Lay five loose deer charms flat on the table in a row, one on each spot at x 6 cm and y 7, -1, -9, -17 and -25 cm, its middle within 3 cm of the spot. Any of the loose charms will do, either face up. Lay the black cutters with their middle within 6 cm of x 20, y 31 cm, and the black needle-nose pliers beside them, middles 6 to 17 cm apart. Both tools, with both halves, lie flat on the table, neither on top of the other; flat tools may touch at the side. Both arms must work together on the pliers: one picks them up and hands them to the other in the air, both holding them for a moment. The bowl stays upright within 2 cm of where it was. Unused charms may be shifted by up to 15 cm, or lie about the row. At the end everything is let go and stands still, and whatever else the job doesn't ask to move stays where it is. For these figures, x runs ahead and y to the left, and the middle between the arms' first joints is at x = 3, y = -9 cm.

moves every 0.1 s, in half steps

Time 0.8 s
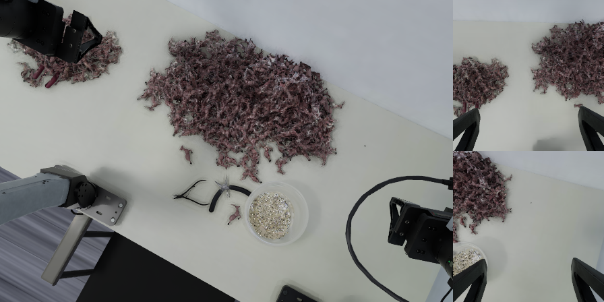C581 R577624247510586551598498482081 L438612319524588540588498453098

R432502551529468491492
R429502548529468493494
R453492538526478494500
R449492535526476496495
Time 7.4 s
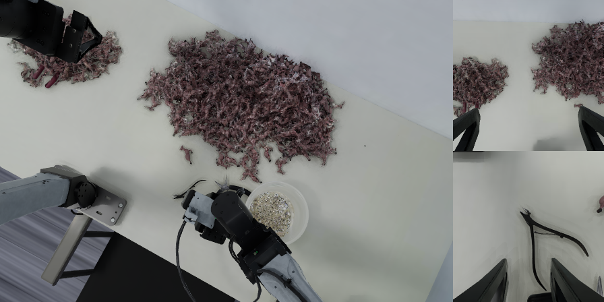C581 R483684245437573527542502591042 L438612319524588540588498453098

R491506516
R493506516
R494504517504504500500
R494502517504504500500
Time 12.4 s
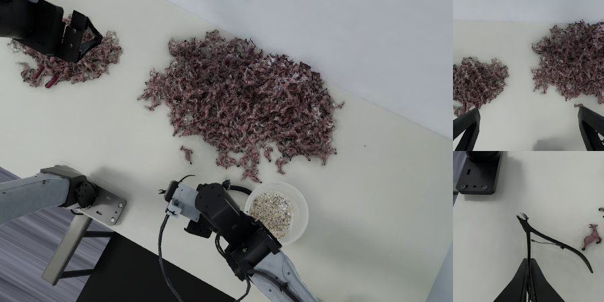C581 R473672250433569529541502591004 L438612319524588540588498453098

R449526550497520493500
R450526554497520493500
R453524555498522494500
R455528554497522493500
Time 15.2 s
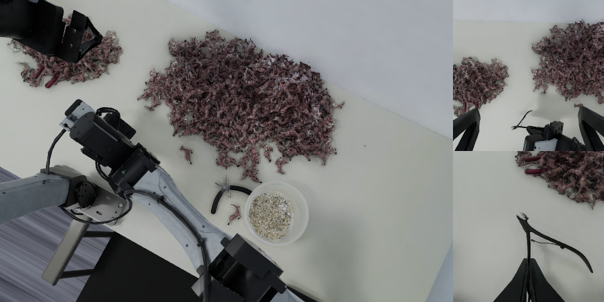C581 R424672291440565546562502578004 L438612319524588540588498453098

R494582513493510483500
R497584510493510483500
R503586507492510484500
R508584503492510484500
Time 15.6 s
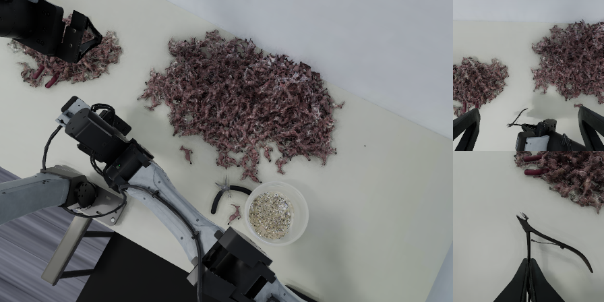C581 R421675293440566546562502578004 L438612319524588540588498453098

R508580503494510485500
R508578503494510485500
R508578503494510485500
R506578504494510485500
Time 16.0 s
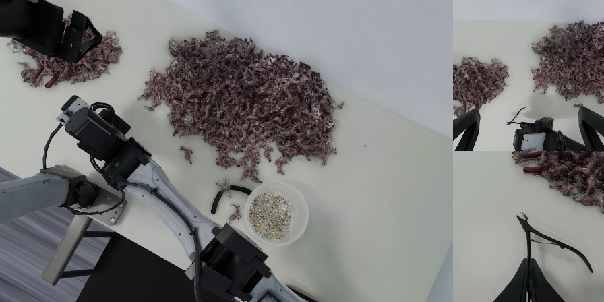C581 R420677294441566546563502578004 L438612319524588540588498453098

R509578501494508485500
R513572499494508485500
R516568496494508485500
R514564497495508487500
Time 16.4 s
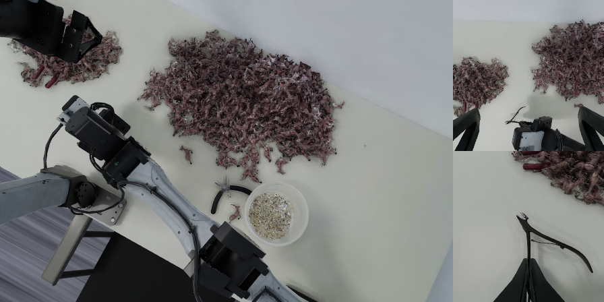C581 R420678295441567546563502578004 L438612319524588540588498453098

R514564497495508487500
R514564497495508487500
R514558497495508487500
R511542496496506491500
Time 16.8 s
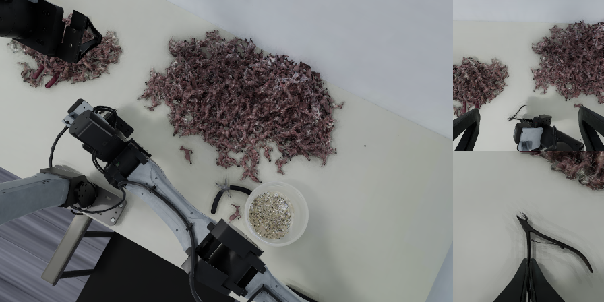C581 R421685294445570546564501577004 L438612319524588540588498453098

R506518500498504494500
hold
hold
hold
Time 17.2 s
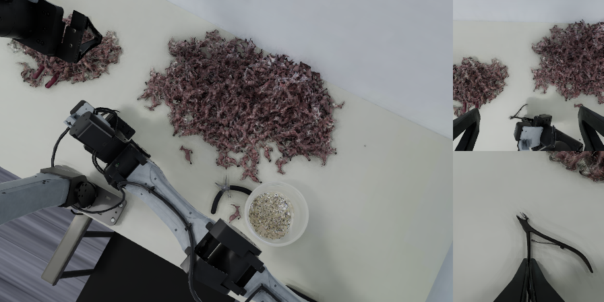C581 R421686294447571546566500576004 L438612319524588540588498453098

hold
hold
hold
hold
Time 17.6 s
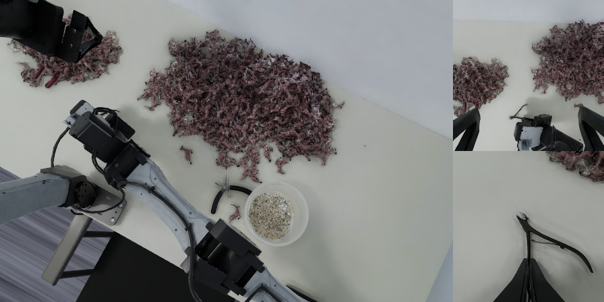C581 R421686294447571546566500576004 L438612319524588540588498453098

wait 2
R500500500500500500514
R500500500500500500514
R500500500500500500509
hold
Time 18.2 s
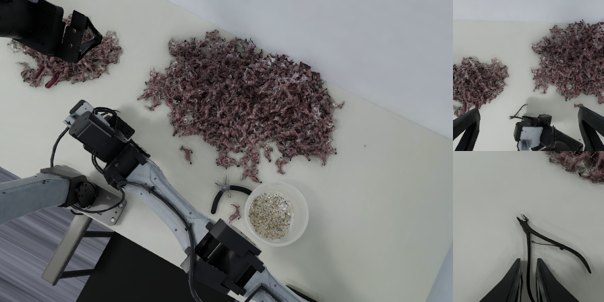C581 R421686294447571546566500576016 L438612319524588540588498453098

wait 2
R509488494
R515476488
R527466481497502499500
R536450477497506497500
R551444476494514496500
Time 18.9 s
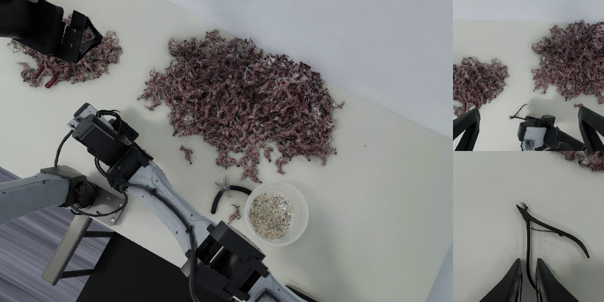C581 R424687292449573545566500575016 L438612319524588540588498453098

R559434476493520494500
R573428473493530492507
R580422475493536492507
R588428474493540492508
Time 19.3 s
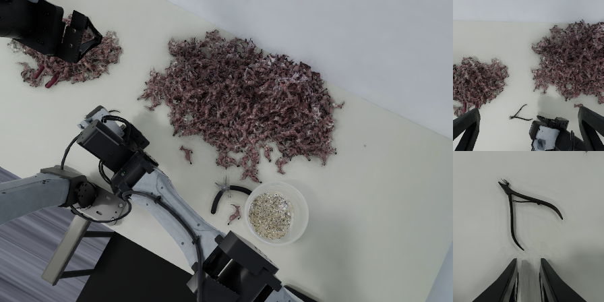C581 R434683288459579547576500565024 L438612319524588540588498453098

R590436471491542493505
R596446466489542494507
R602452464486542493505
R585456471489532494500
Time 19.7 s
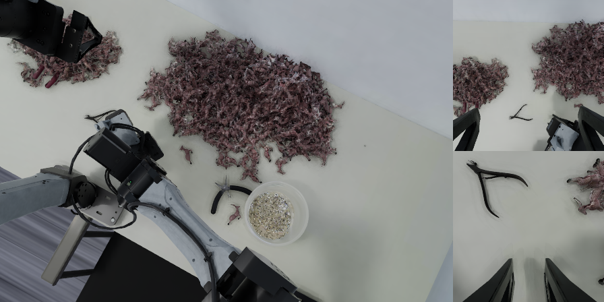C581 R446680283472583547586501551031 L438612319524588540588498453098

R586454472491532495505
R594456471489532494505
R593460474491528493500
R599460478491528493505
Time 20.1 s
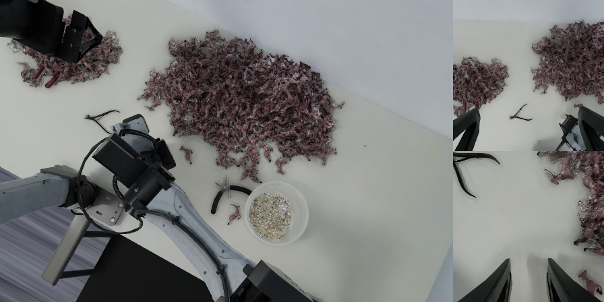C581 R455678279480587545592501540037 L438612319524588540588498453098

R603464477493528492505
R584470478495522493500
R578476480496518495500
R573480484499514496500
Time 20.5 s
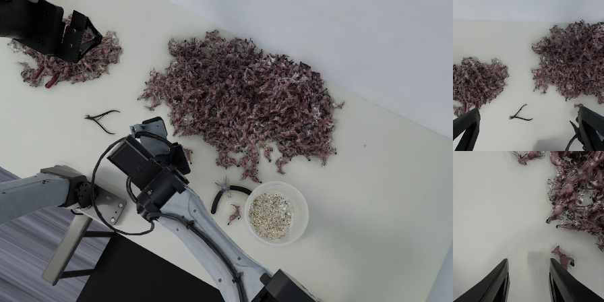C581 R465678276486589543595500531040 L438612319524588540588498453098

R566480487499512498500
R558478494502510499500
R548478496505508502500
R544480498507506502500
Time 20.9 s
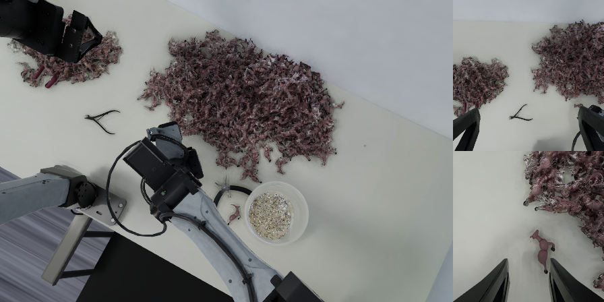C581 R473681273491591540596498528040 L438612319524588540588498453098

R535476501509506505500
R523472510509504507500
R518472512511504506500
R514476514511502506500
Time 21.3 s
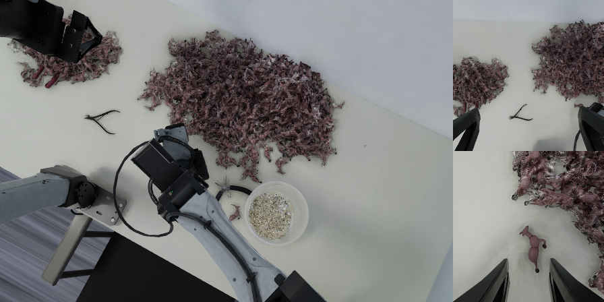C581 R475682274491591540596498527040 L438612319524588540588498453098

R515480511509502505500
R517484510509502505500
R517482510508502503500
R516482507508502503500
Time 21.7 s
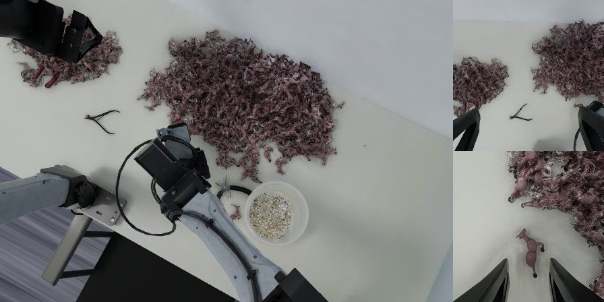C581 R476683274490591541597498526040 L438612319524588540588498453098

R513478506508500503500
R512478504505500502500
R514478503
R514478503
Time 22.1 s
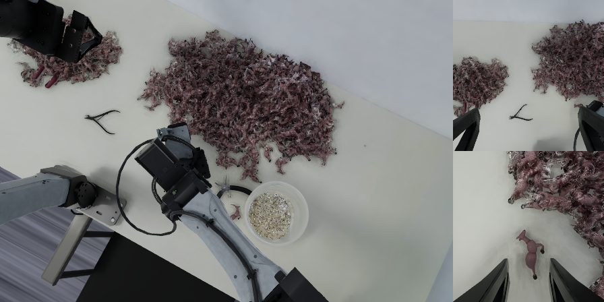C581 R476683275490590542597499525040 L438612319524588540588498453098

R513478501
R508478503
R500482504
R499492503
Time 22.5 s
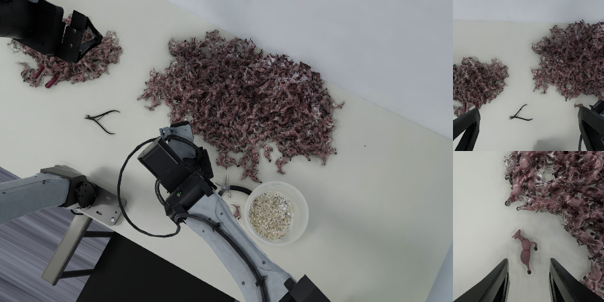C581 R477680275489589543597500525040 L438612319524588540588498453098

hold
hold
hold
R500508500502506499500
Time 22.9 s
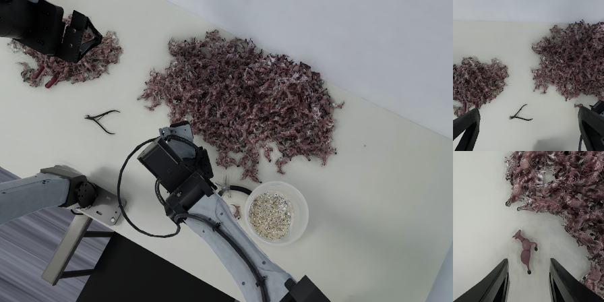C581 R477680275489589544597499526040 L438612319524588540588498453098

R501514502500512500500
R498520501500518500500
R497526499500522500500
R496526500498520501500
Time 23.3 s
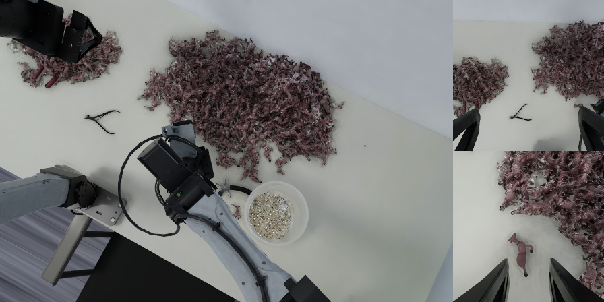C581 R478680276492588546598499520040 L438612319524588540588498453098

R495528498497514499500
R492528497496508500500
R491528495495506498500
R491528495495504498500
